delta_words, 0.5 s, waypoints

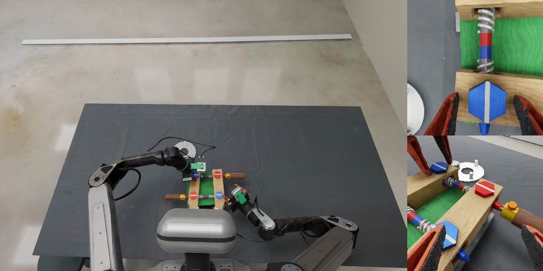R 106 1040 299, -52 39 76, 81 -4 58, 68. L -63 1069 393, 34 94 1, 0 1 -100, 48. Camera 1212, -1 87 50, 100 2 0

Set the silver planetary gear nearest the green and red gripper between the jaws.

R left 4 up 1 near 24 tipnear 2 ccw 4 tipright 3 open 1 L left 9 up 24 near 1 tipaway 0 open 1
